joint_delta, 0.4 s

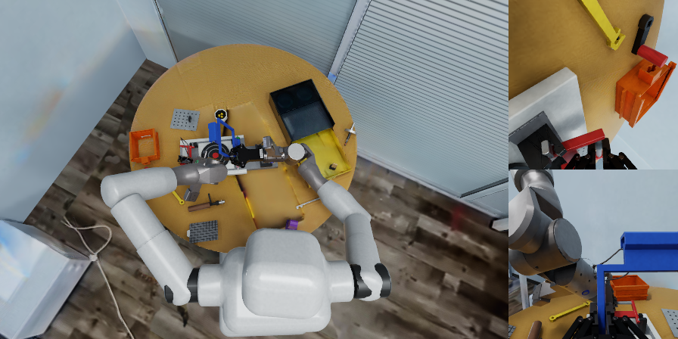R joints 42 15 -56 -61 45 -15 57, 436 145 177, -6 99 10, 100 6 2, 10. L joints -101 36 135 -102 45 -17 -79, 476 339 68, 45 61 -65, -6 74 67, 7. Camera 38 52 1227, 31 -1 -95, -2 -100 0

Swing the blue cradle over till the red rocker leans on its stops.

R500500500500500500500490 L483477524501486510505493
